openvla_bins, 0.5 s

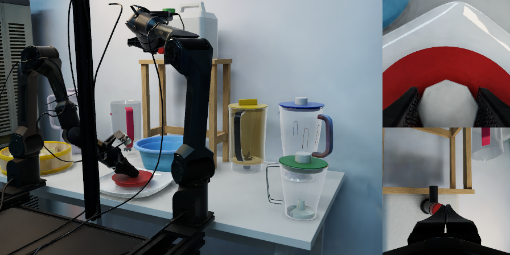R -125 -260 1311, 10 17 98, -99 -2 10, 0. L -189 139 1261, 74 53 41, 38 18 -91, 41. Camera 421, -1 -98 -18

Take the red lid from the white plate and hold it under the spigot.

128 128 128 128 128 128 0 140 97 118 126 169 135 0
